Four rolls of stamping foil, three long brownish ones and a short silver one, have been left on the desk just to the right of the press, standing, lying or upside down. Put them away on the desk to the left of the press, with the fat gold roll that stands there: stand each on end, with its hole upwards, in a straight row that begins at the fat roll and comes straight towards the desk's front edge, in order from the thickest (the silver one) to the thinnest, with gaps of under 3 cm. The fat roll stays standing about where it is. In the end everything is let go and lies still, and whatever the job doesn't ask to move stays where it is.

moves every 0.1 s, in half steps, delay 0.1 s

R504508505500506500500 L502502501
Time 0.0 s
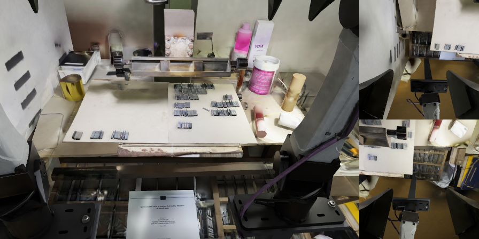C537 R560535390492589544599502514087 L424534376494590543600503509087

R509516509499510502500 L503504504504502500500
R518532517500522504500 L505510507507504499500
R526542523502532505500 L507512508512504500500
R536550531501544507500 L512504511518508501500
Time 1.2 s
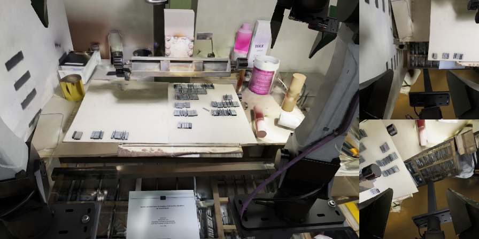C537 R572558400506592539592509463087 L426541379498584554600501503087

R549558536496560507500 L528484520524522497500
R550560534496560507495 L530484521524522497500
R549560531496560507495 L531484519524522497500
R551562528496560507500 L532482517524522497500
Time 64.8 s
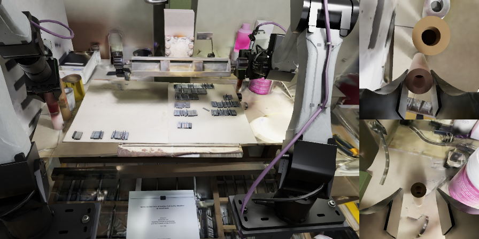C537 R563604465469529591595499533045 L410607411481579559596501530034

R500502500500500500464 L501498498498500499539
R500500500500500500482 L501496498500500500508
R500500500500500500482 L501496498
R500500500500500500482 L501496498
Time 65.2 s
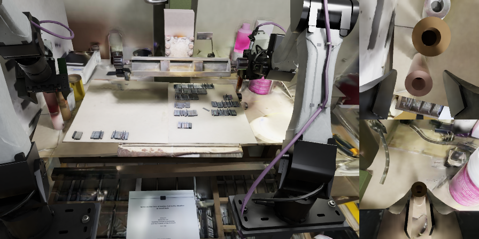C537 R563604465469530590595499533019 L410607411481579559596501530076

L501496498
L501496498
R500484500 L501490494
R500468500 L503482490
R501438498 L504472484
R499412497 L505460482
R499400497 L505458482
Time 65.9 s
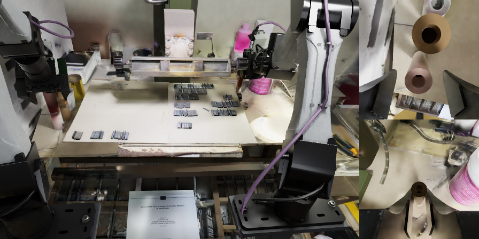C537 R563604465469532590595501533019 L411606410481579558596501529076

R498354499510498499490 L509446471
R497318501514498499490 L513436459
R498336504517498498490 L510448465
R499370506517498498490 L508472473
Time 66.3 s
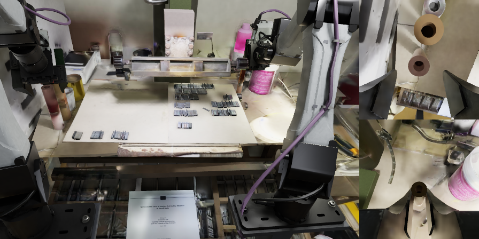C537 R563593464469535589595502532018 L411597408481578560596501530076

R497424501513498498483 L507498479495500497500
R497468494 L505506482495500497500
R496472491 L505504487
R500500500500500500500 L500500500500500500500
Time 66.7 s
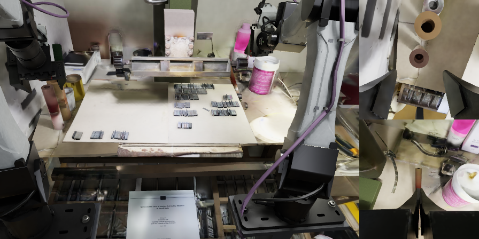C537 R564584465470531590595500532000 L412595406481578559596501530076

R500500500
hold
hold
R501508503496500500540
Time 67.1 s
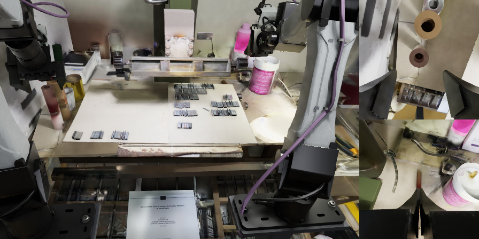C537 R564584465470531590595500532000 L412595406481578559596501530076

R502518505490500497540
R501540510480502496533
R502558517473502492506
R504592514460502490500
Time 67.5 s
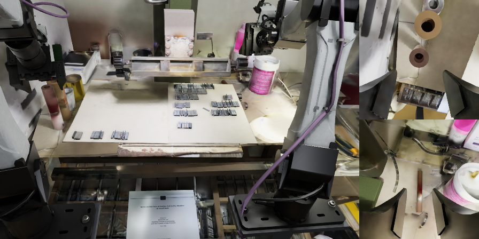C537 R563584466469535589595502532043 L412595406481578559596501530076

R509622505450502487500
R513634493444502486500
R513634484442502482500
R511628472442500482500
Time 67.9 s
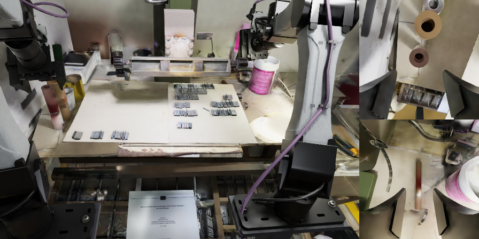C537 R563595470472552581595503531044 L412595406481578559596501530076

R508618464443498483500
R507598463455498487500
R507588458458498486500
R504578455461496488500
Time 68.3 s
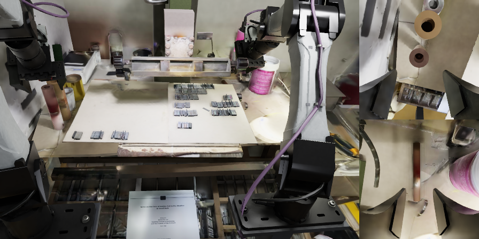C537 R564607468477570568596504529044 L412595406481578559596501530076

R504570459463496489500
R503566461467496489500
R504564468473496492500
R503560474477496492500
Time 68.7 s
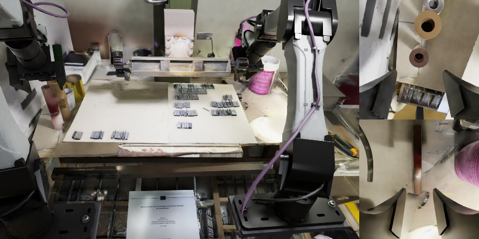C537 R564612465479579558596504529044 L412595406481578559596501530076

R502558480481498494500
R501554485482498495500
R501552485484498496500
R500550487486498497500
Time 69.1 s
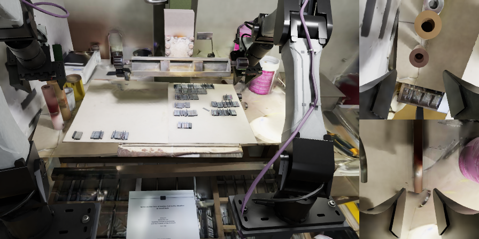C537 R564616464480582553596504529044 L412595406481578559596501530076

R502544483486498497500
R501540485489496496500
R501534485490496497500
R503534486490496497500
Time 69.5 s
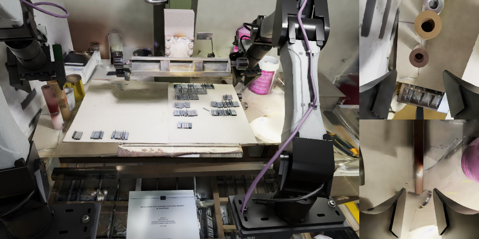C537 R564618464480583552595504529044 L412595406481578559596501530076

R503534486490498497500
R502534488490498497500
R502530488492498498500
R501520489494498499500
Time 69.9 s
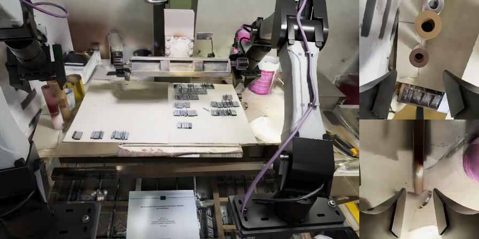C537 R564620463481585550595504530044 L412595406481578559596501530076

R500506496
hold
hold
hold
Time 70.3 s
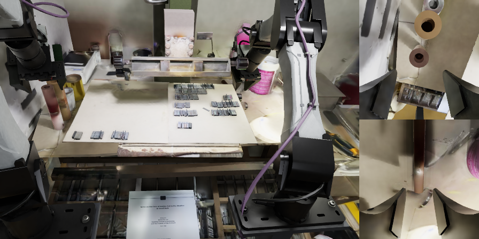C537 R564622462481586548595504530044 L412595406481578559596501530076

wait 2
R495512513
R490522527500502500500
R488534530
R487542525497504501500
R490542510496506503500
